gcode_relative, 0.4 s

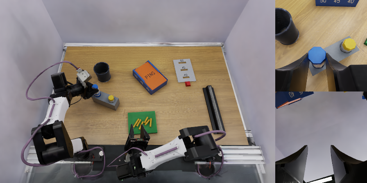R 90 32 159, 92 19 -33, -6 93 35, 45. L 315 254 148, 59 -72 -38, -77 -64 1, 30. Camera -172 17 979, 49 1 -87, 0 -100 -1

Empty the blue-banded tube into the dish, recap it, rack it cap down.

T1 G91 G1 X0.0 Y0.0 Z0.0 A0.0 B0.0 C0.0 S46.1
T2 G91 G1 X-0.3 Y-1.3 Z-8.5 A0.2 B-0.1 C-0.3 S0.0
